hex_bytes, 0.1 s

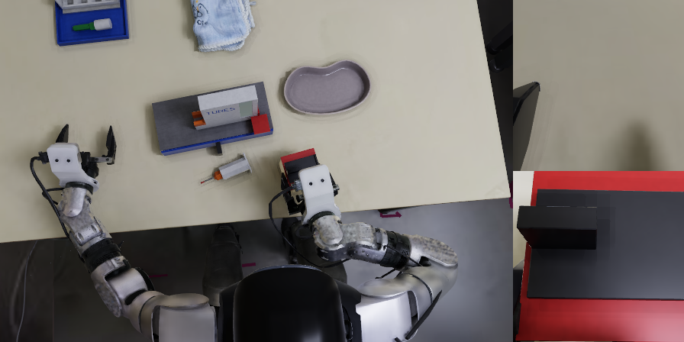R 88 872 128, -22 57 79, 96 -1 28, 66. L -334 880 217, -1 29 96, 100 7 -1, 81. Camera 921, 0 99 15, 100 0 0

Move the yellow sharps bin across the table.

8658127CA8008008005B6800800800800800800000
